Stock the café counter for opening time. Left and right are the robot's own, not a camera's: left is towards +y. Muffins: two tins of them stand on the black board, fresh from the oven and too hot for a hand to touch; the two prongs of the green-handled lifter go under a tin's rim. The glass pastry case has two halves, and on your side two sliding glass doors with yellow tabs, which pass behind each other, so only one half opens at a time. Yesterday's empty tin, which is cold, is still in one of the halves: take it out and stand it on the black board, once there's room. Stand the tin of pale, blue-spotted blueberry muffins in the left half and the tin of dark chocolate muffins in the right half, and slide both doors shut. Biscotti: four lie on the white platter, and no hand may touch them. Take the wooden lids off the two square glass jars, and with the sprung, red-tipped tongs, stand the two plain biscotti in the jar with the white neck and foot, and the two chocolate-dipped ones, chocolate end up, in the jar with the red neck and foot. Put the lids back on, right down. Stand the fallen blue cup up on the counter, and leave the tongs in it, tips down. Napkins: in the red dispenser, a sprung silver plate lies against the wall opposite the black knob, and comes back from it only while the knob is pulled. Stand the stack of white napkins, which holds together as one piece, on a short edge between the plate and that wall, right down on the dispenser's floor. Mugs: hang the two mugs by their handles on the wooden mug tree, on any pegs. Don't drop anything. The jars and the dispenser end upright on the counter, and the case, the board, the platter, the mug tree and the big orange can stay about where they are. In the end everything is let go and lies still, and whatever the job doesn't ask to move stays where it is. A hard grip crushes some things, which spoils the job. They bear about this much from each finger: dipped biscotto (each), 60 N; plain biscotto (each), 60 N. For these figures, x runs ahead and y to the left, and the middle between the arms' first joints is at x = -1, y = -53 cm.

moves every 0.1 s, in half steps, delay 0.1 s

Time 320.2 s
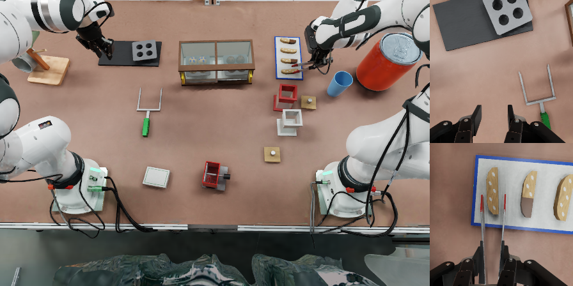C569 R613747441492600500494500600034e634604354 L393702417500600500596500473040e385592306

R502516494
R500520496
R500520496
R500514496
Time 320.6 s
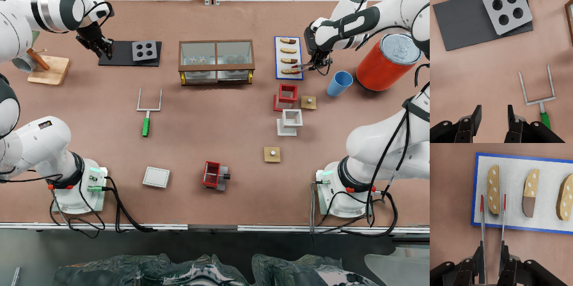C569 R613749441492600500494500600034e634604355 L393702417500600500596500473040e385592306

R500508498
hold
hold
R500498498500502500492
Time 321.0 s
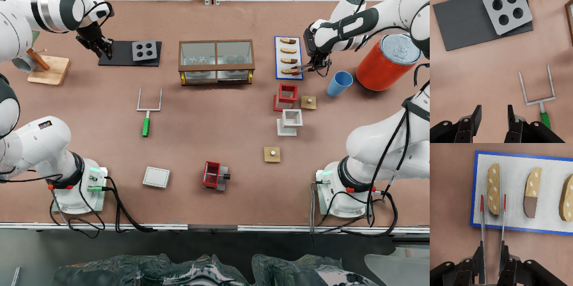C569 R613750441492600499494500600034e634605356 L393702417500600500596500473040e385592306

R500500498500500500492
R500500498500500500493
hold
hold
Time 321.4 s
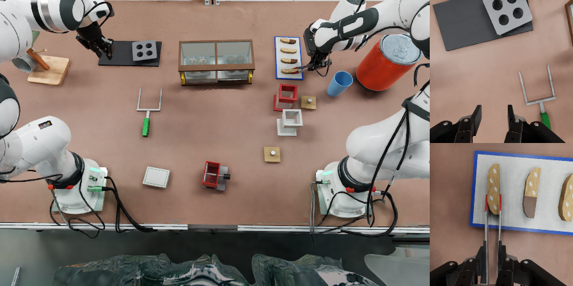C569 R613750441492600500494500600027e634605356 L393702417500600500596500473040e385592306

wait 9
R500470496
R500440494
R494400482500500492500
R488364466498502484500
R477338442498502472500
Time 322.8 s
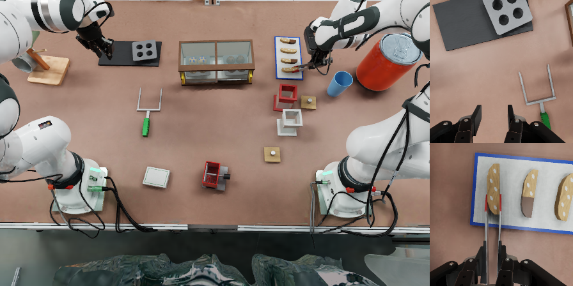C569 R613746441494600500494500600027e633603353 L393702417500600500596500473040e385592306

R479368444500502476500
R477370428500502470500
R479376412500502462500
R479368400499504454500
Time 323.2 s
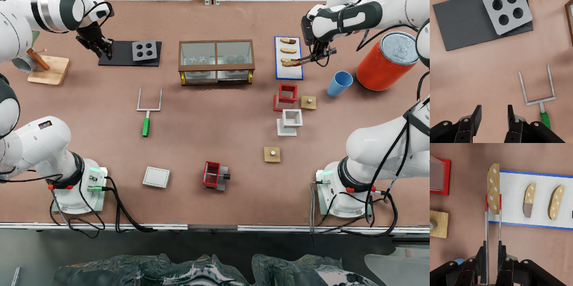C569 R608725435508600499494501600027e625595337 L393702417500600500596500473040e385592306

R469362392499504448500
R467358386501502446500
R467364386503502444500
R469374388503502442500
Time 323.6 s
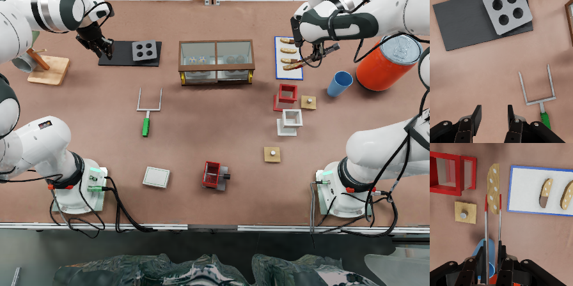C569 R601707420534594498496504600027e619591323 L393702417500600500596500473040e385592306

R469388394503502442500
R465398400501502444500
R461412414501502446500
R459422424501504448500
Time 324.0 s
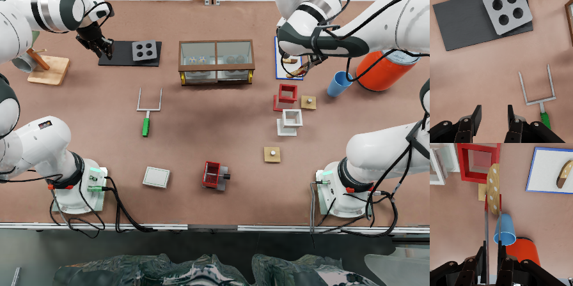C569 R596694406558582499497503600027e615590314 L393702417500600500596500473040e385592306

R467444446500504462500
R459460450498504462500
R453470449495504458500
R460480460494504466500
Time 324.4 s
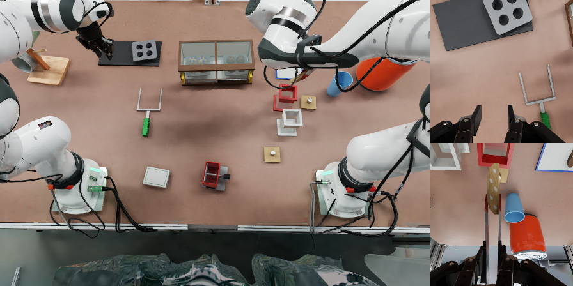C569 R591684395577564502498499600027e612591317 L393702417500600500596500473040e385592306

R449490453494504464500
R447492445494504460500
R457492453494506466500
R455500443494504466500
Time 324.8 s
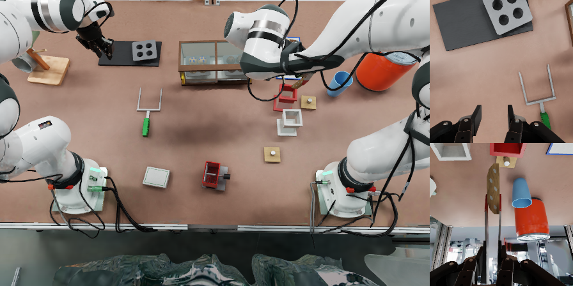C569 R585683387588548501499499600027e608594328 L393702417500600500596500473040e385592306

R457504433494504462500
R465502436494504464500
R469512434494502466500
R477520438494502470500
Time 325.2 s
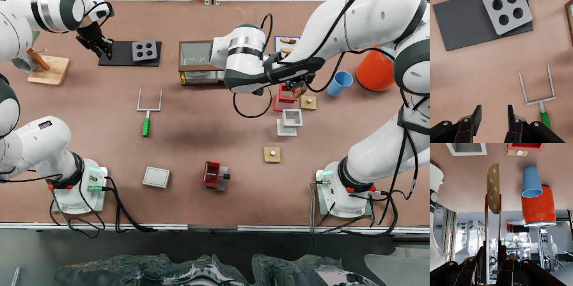C569 R581684379594535500500499600027e603599338 L393702417500600500596500473040e385592306

R485520442494504474500
R489516448494506476500
R491510452494506480500
R492504460494508484500
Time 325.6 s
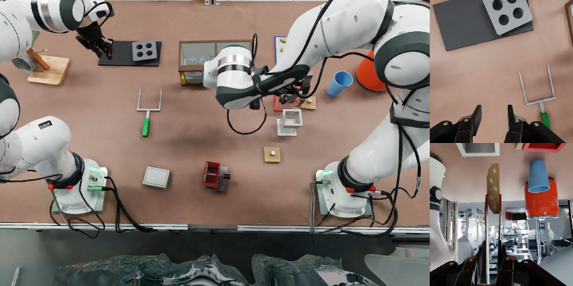C569 R579689371598522503498498600027e597604344 L393702417500600500596500473040e385592306

R494504466492508490500
R494504472492510492500
R496504474492510494500
R496506476492510494500
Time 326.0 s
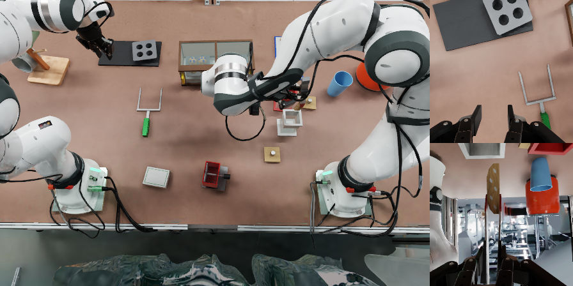C569 R579692370598519503497498600027e594607346 L393702417500600500596500473040e385592306

R496508476492510494500
R496510476492510496500
R496506476492510496500
R494500476492510498500
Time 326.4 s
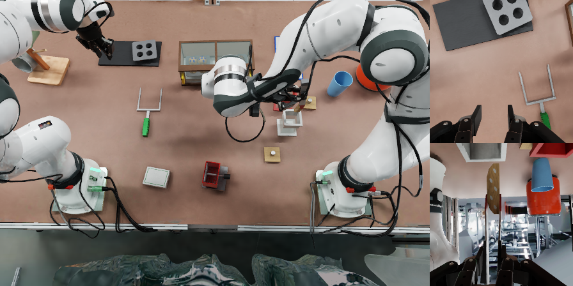C569 R579694369598517503498498600027e593608348 L393702417500600500596500473040e385592306

R494496478492508498500
R494494478492508498500
R494494478492508498500
R494494478492508498500
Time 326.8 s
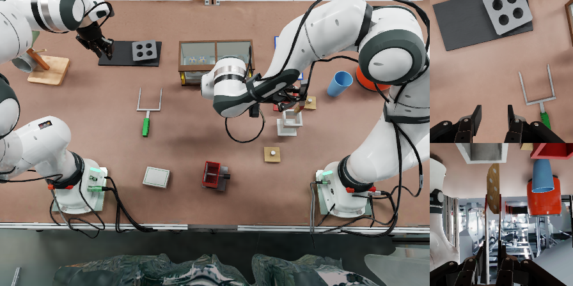C569 R579694369598517502498498600027e593609348 L393702417500600500596500473040e385592306

R496494484494508498500
R498492490496506498500
R500494496
hold
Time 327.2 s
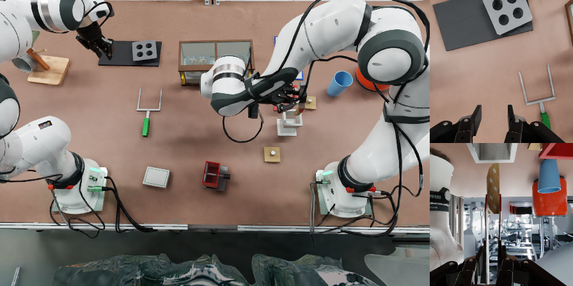C569 R578694367598517499501501600027e593609348 L393702417500600500596500473040e385592306

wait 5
R504508500
R506516500
R510524500
R512530500
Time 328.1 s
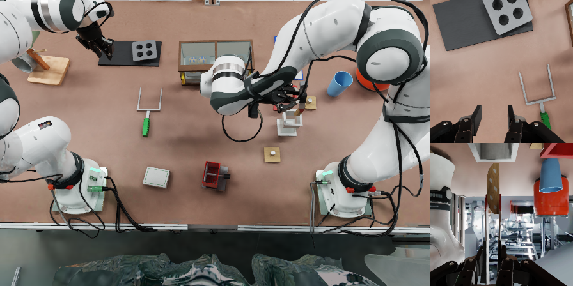C569 R578694367599516498502501600027e592610349 L393702417500600500596500473040e385592306

R514536500
R514540500500500500500
R512532500
R510522500
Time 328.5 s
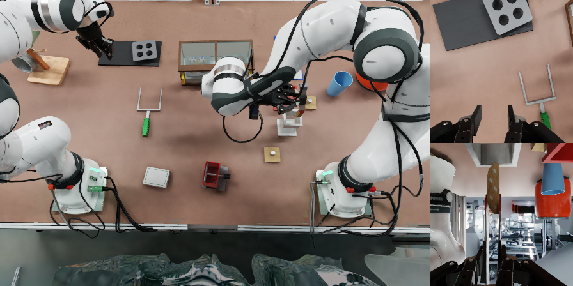C569 R579697366599516496503502600027e592611351 L393702417500600500596500473040e385592306

R506516502
R504510502
R504508502
R504508502
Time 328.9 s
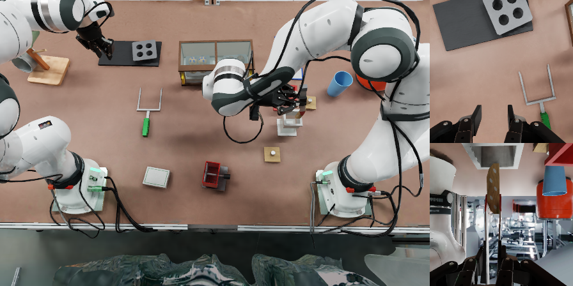C569 R580699366599515496504502600027e591612352 L393702417500600500596500473040e385592306

R504508502
R506504502
R506500504
R504498504
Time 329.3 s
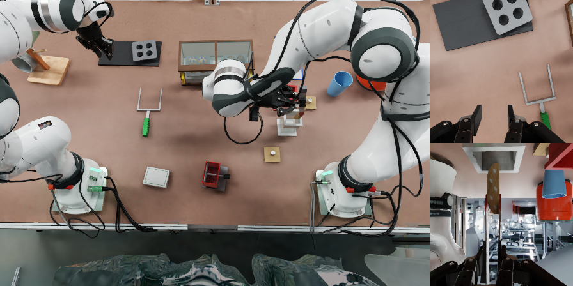C569 R580700366599516496504502600027e591612352 L393702417500600500596500473040e385592306

R504512506
R504530506
R504544506
R502554504
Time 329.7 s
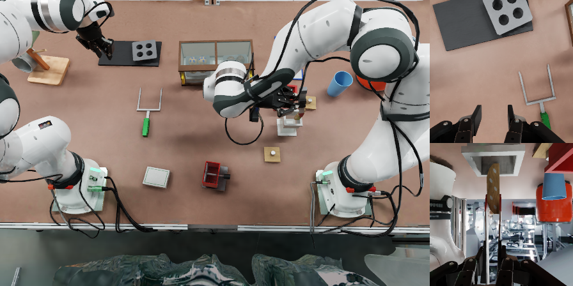C569 R580702366599517496504502600027e591612352 L393702417500600500596500473040e385592306

R500560504
R498566502
R496568502
R496564502
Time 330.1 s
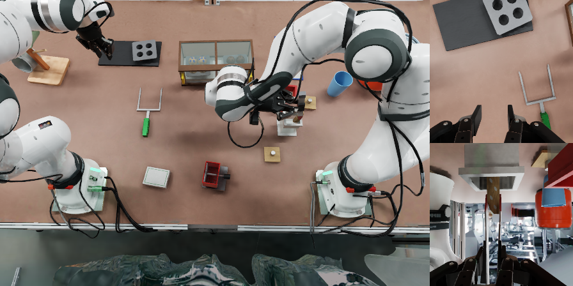C569 R581709366598517497503501600027e589614353 L393702417500600500596500473040e385592306

R496552504
R494544504
R492538506
R490534506
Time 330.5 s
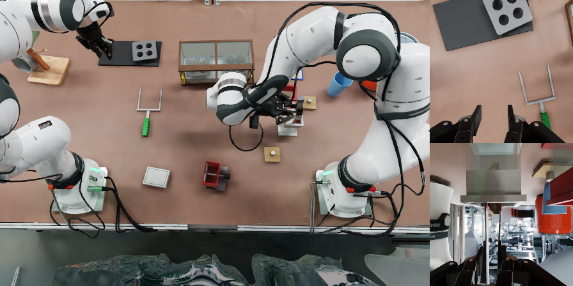C569 R582717366599517498502501600027e587618356 L393702417500600500596500473040e385592306

R490532506
R490532504
R490532504
R490532504
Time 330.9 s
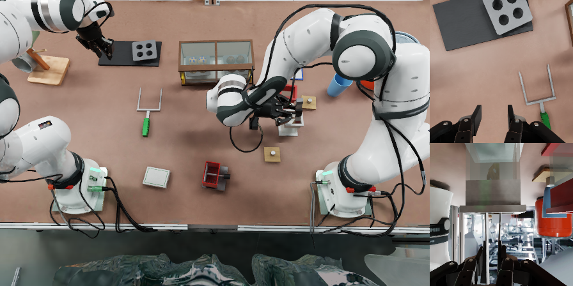C569 R582719366599517498502501600027e586620357 L393702417500600500596500473040e385592306

R490528506
R488522506
R488516506
R488512504
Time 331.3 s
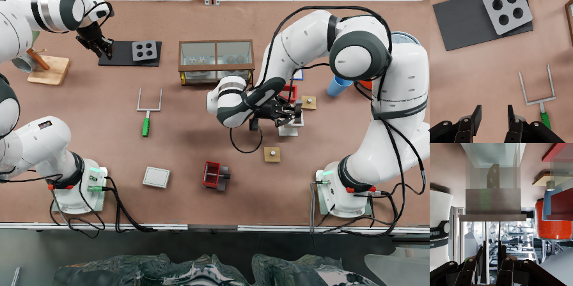C569 R582722366599517497502501600027e586621358 L393702417500600500596500473040e385592306

R488510504
R488510504
R490510504
R494506502
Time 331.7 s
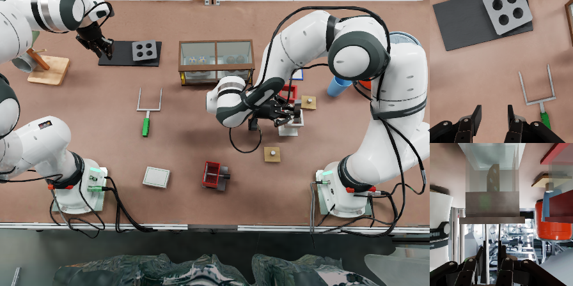C569 R581723366598517497502501600027e585622358 L393702417500600500596500473040e385592306

hold
hold
hold
R500500500500500502505
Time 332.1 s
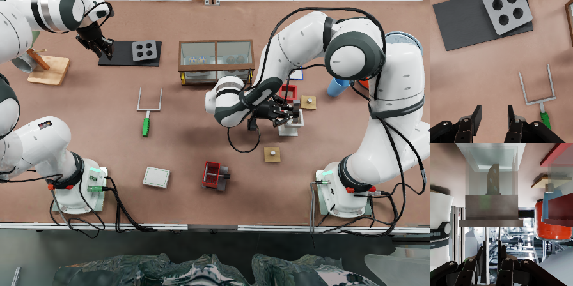C569 R581723367599516497503502600027e584624359 L393702417500600500596500473040e385592306

R500500500500500502505
R500500500500500502505
hold
hold
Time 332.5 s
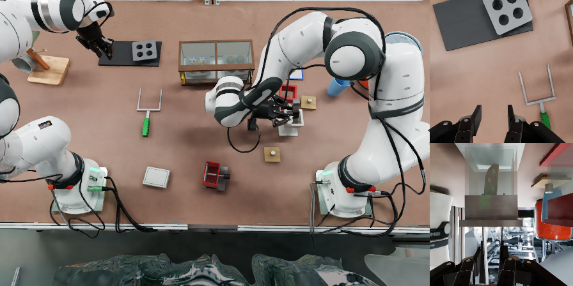C569 R581723367599516497503501600033e584624359 L393702417500600500596500473040e385592306

hold
hold
hold
hold
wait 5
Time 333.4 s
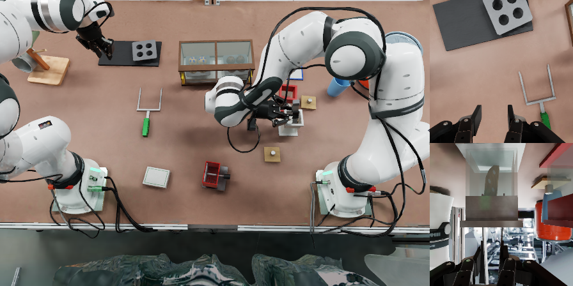C569 R580723367599516497503502600033e585624359 L393702417500600500596500473040e385592306

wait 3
R502480498
R500460498
R500440500
R502422500
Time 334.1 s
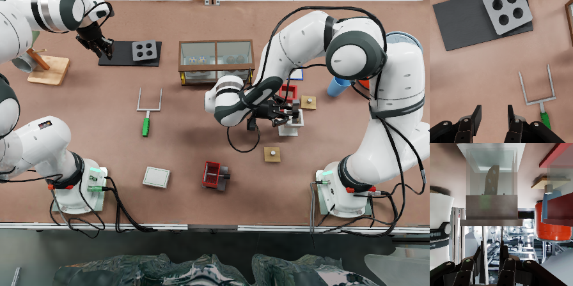C569 R580722367599517497503501600033e585622359 L393702417500600500596500473040e385592306

R502412498
R504408494
R508404526496502508500
R511402558496502518500
